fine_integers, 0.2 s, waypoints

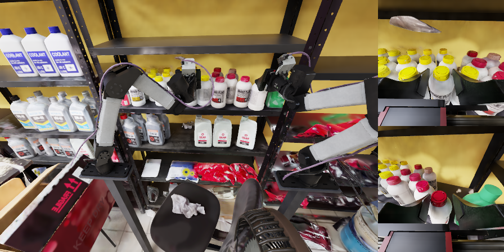R 369 -284 151, 93 34 14, 34 -94 0, 62. L 402 72 151, 96 2 29, 2 -100 1, 64. Camera -416 -8 443, 80 9 -59, 9 -100 -3
36866,-28382,15064,-18773,-3278,-21597,6165,40152,7155,15109,-18696,-334,-25148,6405

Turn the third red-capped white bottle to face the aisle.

36233,-27399,15572,-17434,-4833,-20627,6120,40225,7156,15148,-18583,-375,-25151,6358
